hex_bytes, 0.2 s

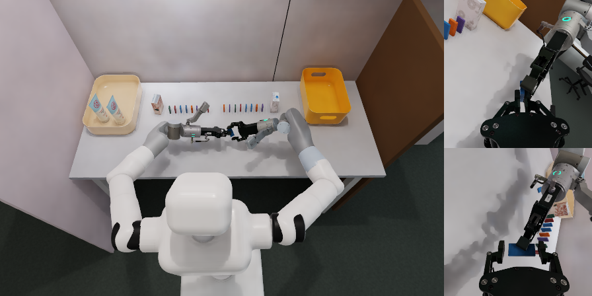R 41 1079 706, -87 48 12, -38 -80 47, 55. L 21 1086 713, 97 22 9, 20 -57 -80, 6. Camera 1184, -1 87 50, 100 1 0

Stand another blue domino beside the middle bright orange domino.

8717F777880080080027B7E87667D6800800800FFF
